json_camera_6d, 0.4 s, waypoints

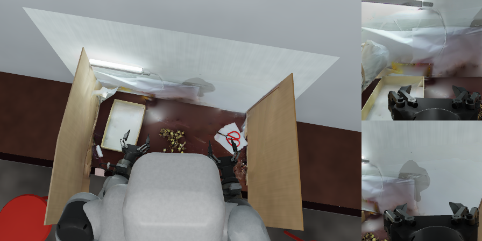R 163 82 1178, -12 -85 52, 99 -12 4, 89. L -187 54 1291, 19 -74 64, 98 21 -5, 88. Camera 1394, 2 -31 -95
{"right": {"position": [0.163, 0.082, 1.178], "rotation": [-0.027, -0.521, -0.853, 0.992, -0.119, 0.041], "gripper": 0.089}, "left": {"position": [-0.187, 0.054, 1.291], "rotation": [0.094, -0.636, -0.766, 0.977, 0.206, -0.051], "gripper": 0.088}}

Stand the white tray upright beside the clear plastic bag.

{"done": true}
